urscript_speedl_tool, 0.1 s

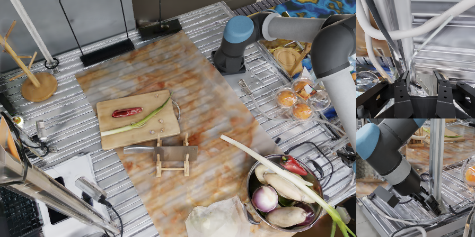R 746 1010 382, -17 80 58, -88 14 -45, 39. Camera 1036, 3 89 46, 100 -4 0

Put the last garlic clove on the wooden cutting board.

speedl(in_tool([-0.001, 0.031, -0.006, 0.00, 0.00, 0.00]), a=5)
rq_move(137)
